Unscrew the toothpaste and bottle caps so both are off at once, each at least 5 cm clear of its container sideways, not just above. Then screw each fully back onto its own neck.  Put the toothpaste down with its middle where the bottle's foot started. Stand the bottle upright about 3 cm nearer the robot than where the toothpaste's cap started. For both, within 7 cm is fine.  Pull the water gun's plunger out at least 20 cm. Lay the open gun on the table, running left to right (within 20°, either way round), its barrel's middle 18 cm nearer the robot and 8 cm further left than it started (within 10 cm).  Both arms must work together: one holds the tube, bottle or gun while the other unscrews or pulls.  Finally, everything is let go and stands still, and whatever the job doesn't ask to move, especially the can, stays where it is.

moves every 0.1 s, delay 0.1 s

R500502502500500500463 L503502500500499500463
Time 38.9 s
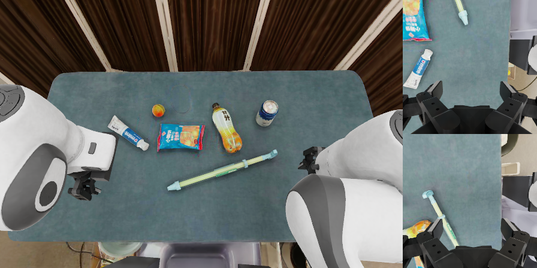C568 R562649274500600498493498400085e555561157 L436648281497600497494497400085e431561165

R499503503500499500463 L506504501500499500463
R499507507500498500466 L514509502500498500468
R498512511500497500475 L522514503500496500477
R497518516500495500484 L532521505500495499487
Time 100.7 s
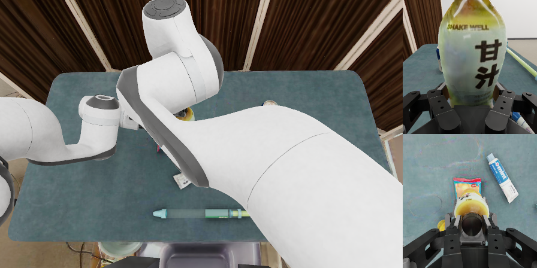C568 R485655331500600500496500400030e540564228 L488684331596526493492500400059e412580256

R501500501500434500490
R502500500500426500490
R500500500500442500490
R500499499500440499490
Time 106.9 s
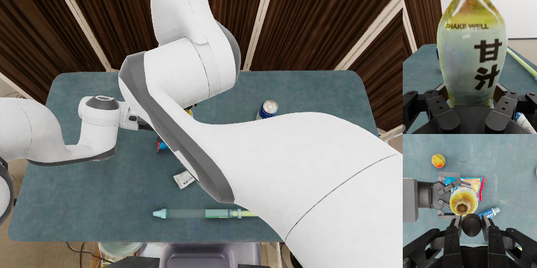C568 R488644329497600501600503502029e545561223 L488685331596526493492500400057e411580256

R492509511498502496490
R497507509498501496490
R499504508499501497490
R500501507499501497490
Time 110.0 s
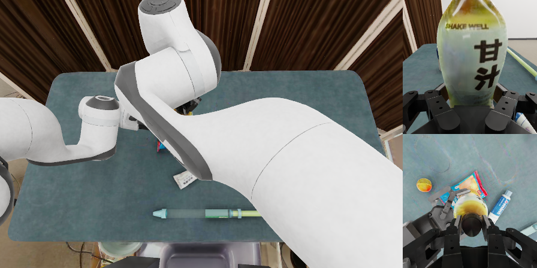C568 R485654332501600498581498442029e541565231 L488685331596526493493500400057e412580256

R504509499502538501490
R504509499502538502490
R504509499502538502490
R505509499502539502490
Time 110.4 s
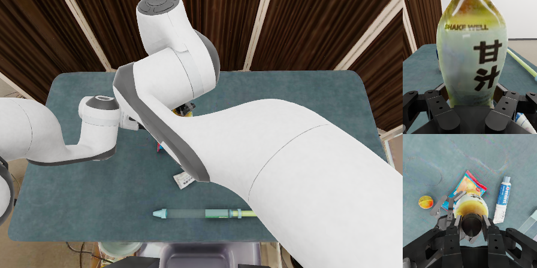C568 R484654332502600498554498416029e540565230 L488684330596525493493499400057e412580256

R505509499502539502490
R505509498502539502490
R505509498501540502490
R505509498501540502490
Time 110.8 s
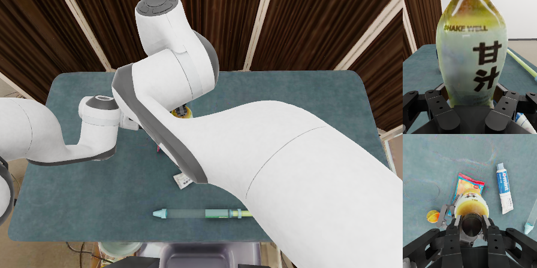C568 R484654332502600499520498402029e540565230 L488684330596525493492499400058e412580256

R505509498501540502490
R500500500500500500490 L500500500
R500500500500500500490
R500500500500497500490
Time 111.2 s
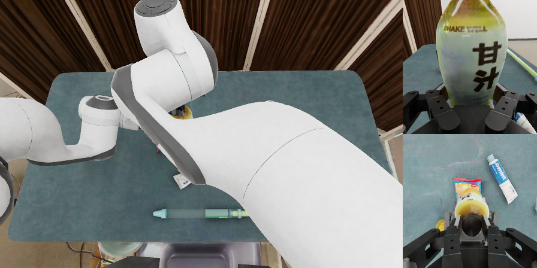C568 R484654332502600499495499400029e539565230 L488684331596525493492500400058e412580256

hold
R501501500500507500490
R501501500500515500490
R501501500500519500490
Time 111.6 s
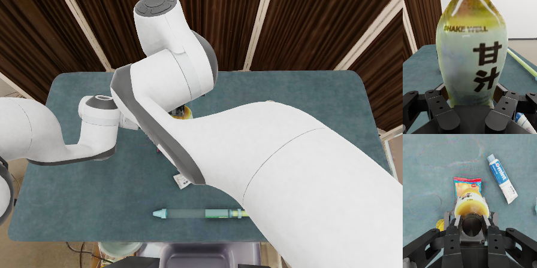C568 R484654332502600499493499400029e539565229 L488684331596525493492500400058e412580256

R501501499500520500490
R501501499500519500490
R500500500500500500490 L500500500
R500500500500500500490
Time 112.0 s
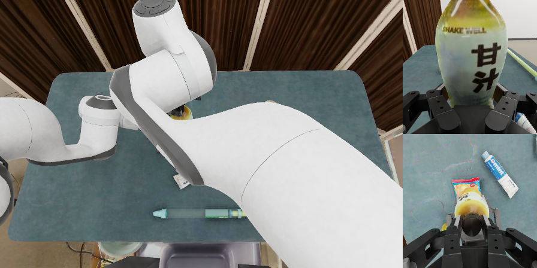C568 R484654332503600499480500402029e539565229 L488684331596525493492500400058e412580256

hold
hold
hold
R500500500500500500525
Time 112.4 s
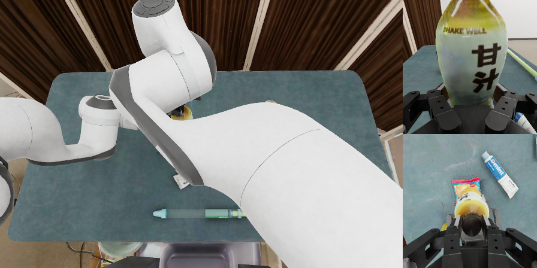C568 R484654332503600499480500402029e539565229 L488684331596525493492501400058e412580256

R500499500500500500525
R500499500500500500525
R500499500500500501517
R500495500500500501509
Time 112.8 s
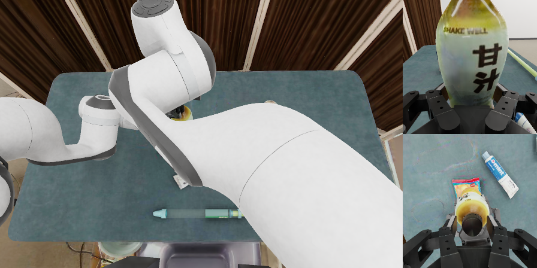C568 R483654332503600500480500402049e539565229 L488684331596525493492501400058e412580256

R500492500
R501484499
R503477497499498501500
R510472494499494500500 L496501498
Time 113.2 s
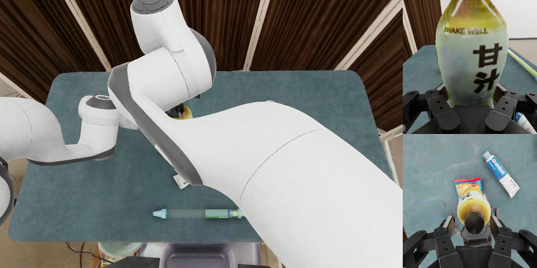C568 R483652333503600500480501402054e539565229 L488684331596525493492501400058e412580256

R516469491499491501500 L493502497
R527475488499486501500 L484503494
R535482485499482501500 L476503491
R542494481498479501500 L465503486
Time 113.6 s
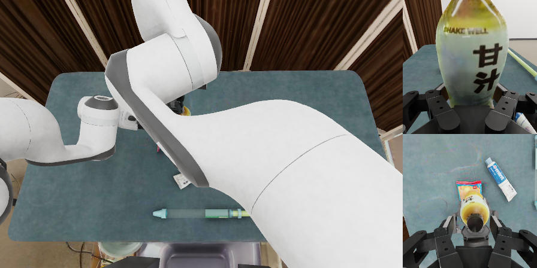C568 R487645333503600501489501401054e540563227 L487684331596525493493500400058e411579255

R546505477498477501500 L457502482
R547513474498477502500 L453501479
R546517474499476503500 L452500478502503499490
R544519476500476503500 L454500477502503499490
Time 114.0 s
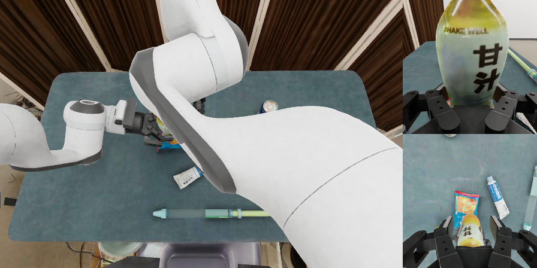C568 R500645330505600499510498401054e544561223 L476685327596526494495498400058e408578253

R543519476501476503500 L455500477502503499490
R542520476501477503500 L457502476502503499490
R541520476502477504500 L457503476502503499490
R540521477502477504500 L458506477502503499490
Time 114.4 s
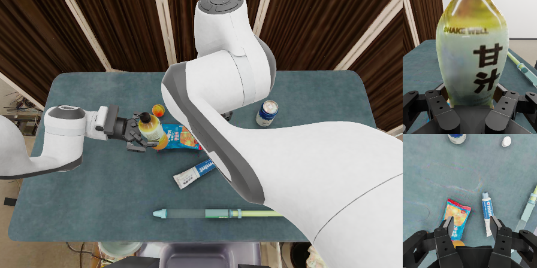C568 R513651327505600498533497406054e548558218 L462686322596526494495498400058e404577249

R540521477502476504500 L458509478502503499490
R540522477502476503500 L463516480502503499490
R539522477502476503500 L468521482502503498490
R539523478502477503500 L477527485502503498490
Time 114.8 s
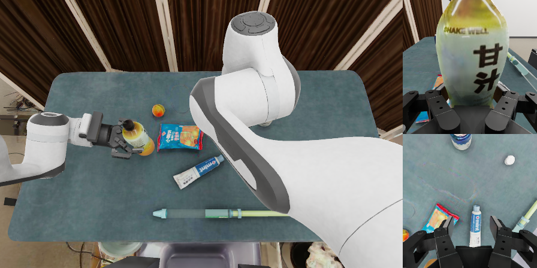C568 R525658323504600498554496416054e551557214 L450689317596527495495499400058e401577248

R538523478502477503500 L485532488502503497490
R538523478502477503500 L492532492502503497490
R537523478502477503500 L496530496502503497490
R537524479502476503500 L497525499502503498490
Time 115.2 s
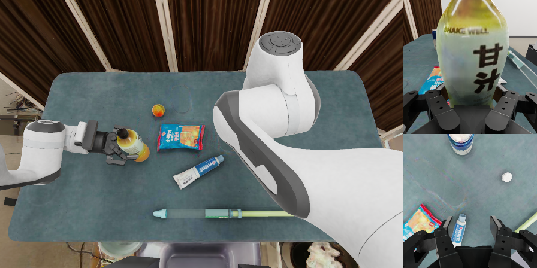C568 R537665320503600498572496430054e554556212 L446695314596526495495499400058e398580249

R536524479502476503500 L497521502502503499490
R535525480502476503500 L496517502502503499490
R535525480502477503500 L496514502502503500490
R534526480502477503500 L496513501502503500490
